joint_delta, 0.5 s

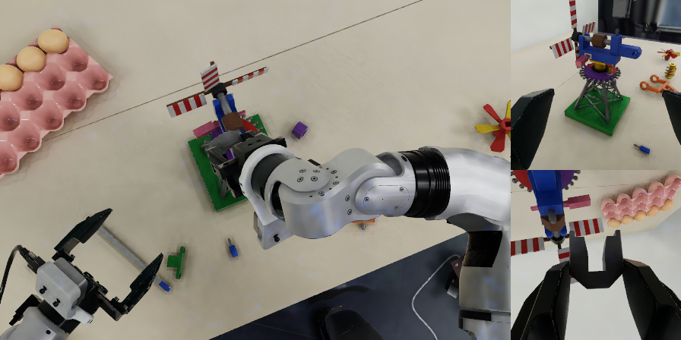R joints -103 -44 54 -7 -32 -22 80, 335 16 253, 67 25 -70, -18 97 18, 35. L joints -29 92 -45 -5 -86 -29 -44, 285 162 194, 51 -86 -6, -86 -51 1, 81. Camera 141 53 829, 26 -9 -96, -33 -94 0

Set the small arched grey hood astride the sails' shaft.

R424565624748432405410465 L500500500500500500500501
